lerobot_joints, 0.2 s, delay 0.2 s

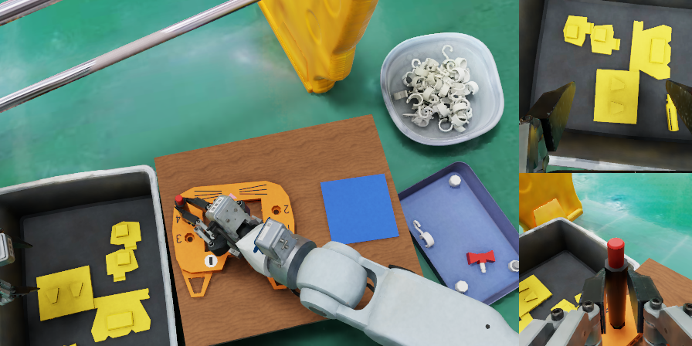R joints -58 67 -22 99 19 -16 6, 432 122 255, 65 65 -40, 71 -71 0, 18. L joints 44 -23 7 -76 -10 -5 69, 392 389 212, 4 -47 -88, -100 -9 0, 73. Camera 114 61 1193, 35 -8 -94, -21 -98 0
{"right_j1.pos": -57.9, "right_j2.pos": 66.7, "right_j3.pos": -22.1, "right_j4.pos": 99.5, "right_j5.pos": 19.2, "right_j6.pos": -16.3, "right_j7.pos": 6.4, "right_grip.pos": 18, "left_j1.pos": 44.1, "left_j2.pos": -22.6, "left_j3.pos": 7.2, "left_j4.pos": -75.9, "left_j5.pos": -9.8, "left_j6.pos": -5.1, "left_j7.pos": 68.7, "left_grip.pos": 72}

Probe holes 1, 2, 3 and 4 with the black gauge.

{"right_j1.pos": -61.5, "right_j2.pos": 67.3, "right_j3.pos": -16.9, "right_j4.pos": 105.2, "right_j5.pos": 27.0, "right_j6.pos": -18.2, "right_j7.pos": 8.6, "right_grip.pos": 3, "left_j1.pos": 64.5, "left_j2.pos": -15.6, "left_j3.pos": -2.8, "left_j4.pos": -96.2, "left_j5.pos": -40.5, "left_j6.pos": 22.1, "left_j7.pos": 37.2, "left_grip.pos": 36}
